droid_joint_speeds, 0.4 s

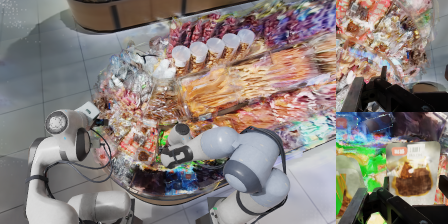R joints 24 5 21 -152 22 166 18, 319 20 961, 1 20 -98, -12 97 20, 76. L joints 4 -62 6 -158 2 126 8, 353 361 1298, 49 1 -87, 0 100 1, 88. Camera -111 35 2120, 53 -2 -85, -2 -100 1

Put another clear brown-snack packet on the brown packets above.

[0.00, 0.00, 0.00, 0.00, 0.00, 0.00, 0.00, 0.13, 0.00, 0.00, 0.00, 0.00, 0.00, 0.00, 0.00, 0.00]
